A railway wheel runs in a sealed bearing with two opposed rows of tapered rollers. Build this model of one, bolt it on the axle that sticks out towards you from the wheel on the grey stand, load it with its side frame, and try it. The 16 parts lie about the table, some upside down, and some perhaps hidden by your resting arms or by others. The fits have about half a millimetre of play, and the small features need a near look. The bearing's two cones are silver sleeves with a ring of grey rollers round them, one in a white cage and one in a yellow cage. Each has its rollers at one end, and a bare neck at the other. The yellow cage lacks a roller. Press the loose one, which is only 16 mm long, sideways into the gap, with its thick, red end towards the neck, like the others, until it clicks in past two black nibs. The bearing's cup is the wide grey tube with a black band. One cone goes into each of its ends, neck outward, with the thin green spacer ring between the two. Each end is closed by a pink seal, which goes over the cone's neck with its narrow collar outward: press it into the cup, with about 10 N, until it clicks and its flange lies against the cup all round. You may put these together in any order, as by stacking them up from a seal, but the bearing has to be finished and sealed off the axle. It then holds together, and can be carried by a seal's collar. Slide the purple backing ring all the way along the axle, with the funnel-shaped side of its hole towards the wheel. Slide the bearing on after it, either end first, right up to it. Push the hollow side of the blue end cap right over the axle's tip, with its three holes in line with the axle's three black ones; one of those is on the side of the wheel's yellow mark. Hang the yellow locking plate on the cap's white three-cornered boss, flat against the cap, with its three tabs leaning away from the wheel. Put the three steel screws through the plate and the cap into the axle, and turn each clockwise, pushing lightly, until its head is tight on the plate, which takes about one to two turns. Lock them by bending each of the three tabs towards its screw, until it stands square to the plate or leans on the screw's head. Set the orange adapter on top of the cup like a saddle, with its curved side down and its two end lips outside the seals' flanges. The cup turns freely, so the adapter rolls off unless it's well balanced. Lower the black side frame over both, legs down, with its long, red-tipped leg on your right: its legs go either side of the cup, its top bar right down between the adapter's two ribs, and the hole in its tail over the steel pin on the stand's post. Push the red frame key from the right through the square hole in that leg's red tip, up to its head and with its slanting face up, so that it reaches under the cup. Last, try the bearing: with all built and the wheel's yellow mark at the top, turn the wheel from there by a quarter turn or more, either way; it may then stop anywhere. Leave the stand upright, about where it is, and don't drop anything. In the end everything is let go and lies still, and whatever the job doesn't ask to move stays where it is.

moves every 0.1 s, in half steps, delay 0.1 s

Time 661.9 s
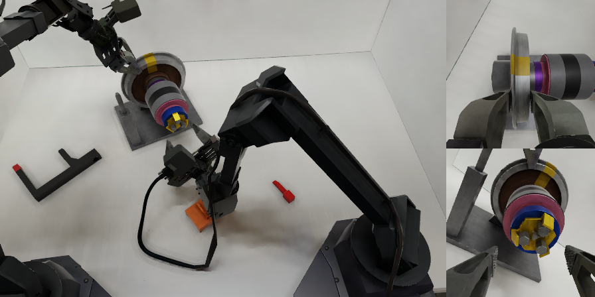C556 R474653366453499588577450540067 L447636402544587521456501590023

hold
hold
R498498502
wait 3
R499498496496498497500 L500500500500500500526
R497496491492496497500 L500500500500500500526
R494492473485488492500 L496494497500500498521
R492490456479482489500 L495478495
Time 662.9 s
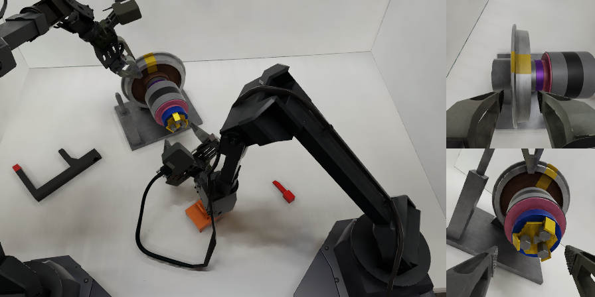C556 R473652365452502588576452543067 L447638402543588520456501590045

R495490437474474484500 L483460489
R499494425470472481500 L476444486500498498500
R506498420471470477500 L464442484498490500489
R511506417471470475500 L456448483494482501489
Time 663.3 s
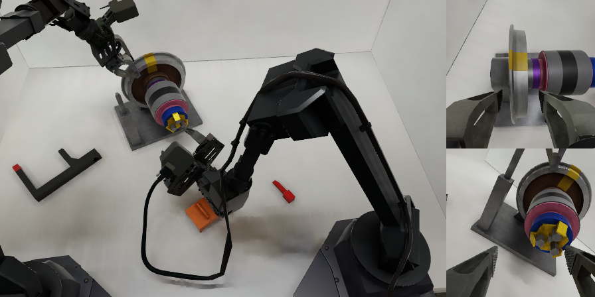C556 R472650355441519579566454560067 L445635401544588519456502590046

R506516422471470475500 L454472481488472502493
R501526427474470474500 L455494477484464502500
R492534432474470472500 L453510475482460501500
R486538435476468470500 L453514475481458503500
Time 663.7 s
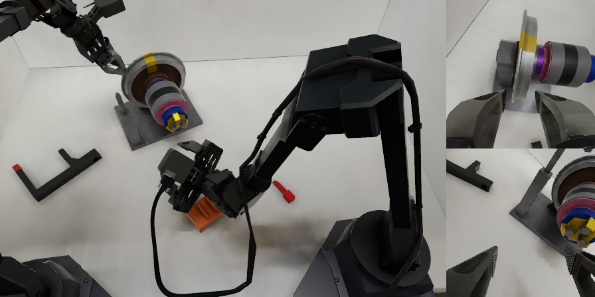C556 R471651342432541560546460579067 L437635397539590518439511579037

R488540435479468468500 L451512476483458504500
R487536437480468469500 L451512474483458504500
R489528438482466469500 L454514473483458504500
R493524442484466469500 L452514472483456504500
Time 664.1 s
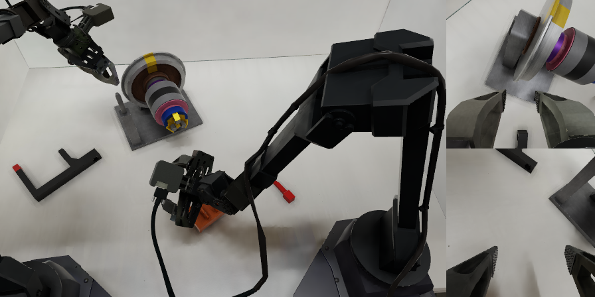C556 R469657332431558543527465590067 L431640394533593516423517562037

R502522444489468468500 L452514470485456504500
R508520447489468468500 L454512471487456506500
R516516450491468466500 L452512468487456506500
R519514452493468467500 L454512469487456506500
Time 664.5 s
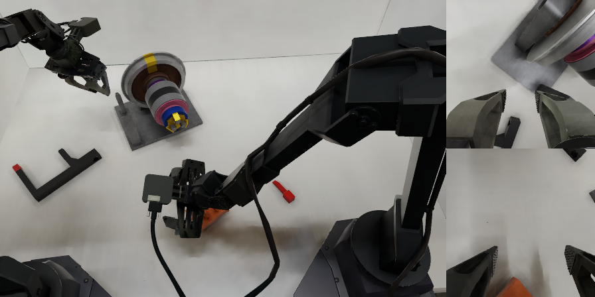C556 R470661322439576523500471596067 L423646389525596513408519534037

R527510458495470465500 L455510465487458506500
R532508462496470463500 L453512464487456506500
R539504470496472463500 L453512463487456506500
R542500474498474463500 L455512463487456506500
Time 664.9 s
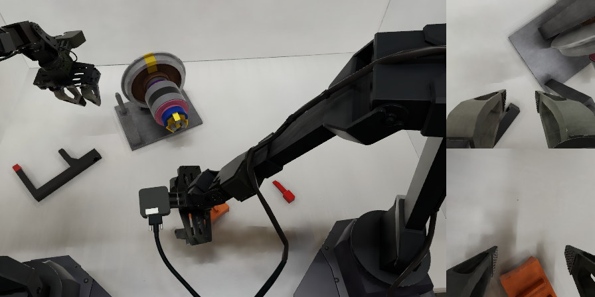C556 R476662315453588510478477595067 L416651383518598509402518506037

R549496481502474462500 L457512461489456506500
R552494488504476462500 L456512459491456507500
R550494493504476460500 L456510459491454507500
R544494501504478460500 L456510459491454509500
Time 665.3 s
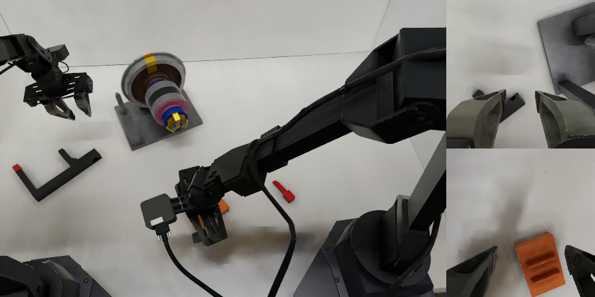C556 R485660313473596506460483590067 L409656377513599506403514478037

R531502511506478458500 L458512457491454509500
R517506519508478459500 L458512455491456509500
R509516524508480459500 L462510456493458509500
R505520523508482463500 L468506461493464507500
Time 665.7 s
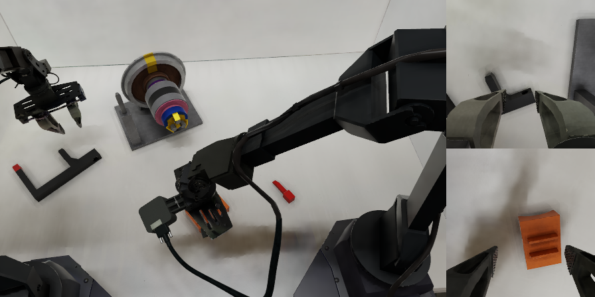C556 R489659316492599508449489585067 L404659371507600502411508455037

R501520518505486468500 L471502467495470505500
R500514510503490480500 L481496477497482504500
R503514509503492482500 L483494479499484504500
R503514509503492482500 L485496479499484504500
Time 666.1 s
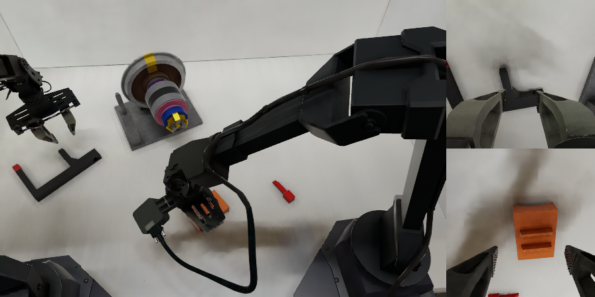C556 R488661320506599512443494582067 L400661367504600500418504442037

R505514507503492482500 L485496479497484504500
R503512507503490482500 L483496479497484504500
R503512507503492482500 L485496479497484504500
R504510503500494488500 L488494484499488504500
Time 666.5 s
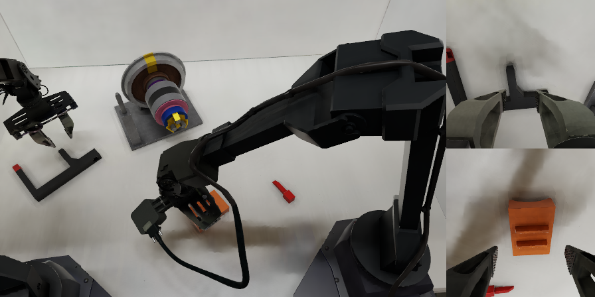C556 R488661322514598515440497580067 L399663364502600499424501435037

R504510503500494488500 L490492486499490504500
R501510506502494486500 L488494486499488504500
R506510503502494488500 L490494484500490502500
R504508499499494492500 L492492489
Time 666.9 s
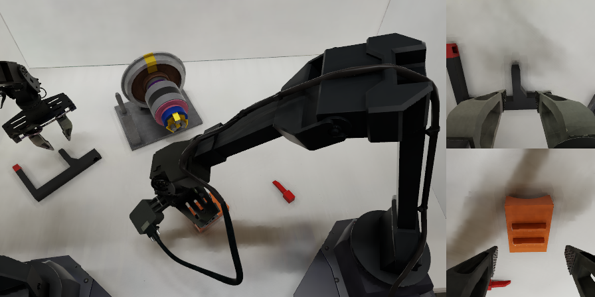C556 R488662323518597516439498579067 L398663363501600498427500432037

R502508498499496494500 L491488491
R503508496499496496500 L493490491
R505508497 L493490493
R505508497 L493490493
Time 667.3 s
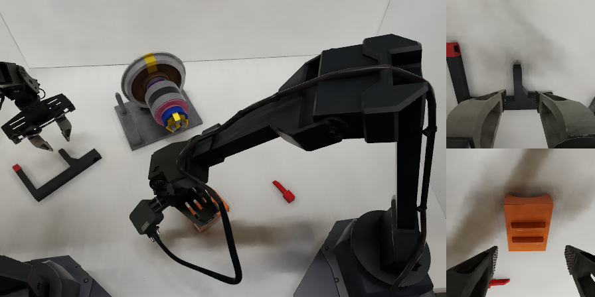C556 R488662323519597516438499579067 L397663363501600499428500431037

R505508497 L495492493
R505506497 L497496495
hold
hold
